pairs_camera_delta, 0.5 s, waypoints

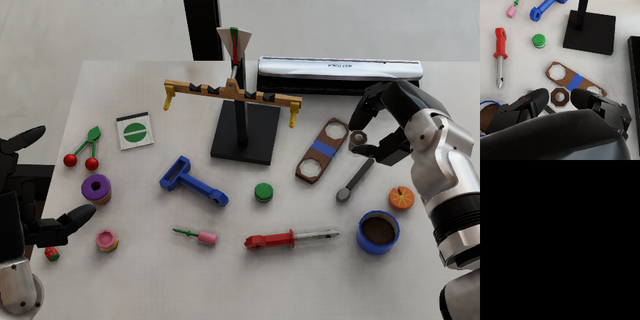R 161 -28 740, -60 41 68, -1 -86 51, 25, tips -13 62 125, -14 95 123, -48 37 56. L -206 14 651, 80 -51 31, -41 -85 -34, 96, tips 34 31 120, 33 143 126, 51 43 48. Camera 708, -4 -50 -87

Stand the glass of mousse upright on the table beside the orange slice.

R: position x=+64 y=-2 z=+10 rotation rx=+0.8 ry=+9.6 rz=+16.6 grip=-19 index index_x=+0 index_y=+0 index_z=+0 | L: position x=+0 y=+0 z=+0
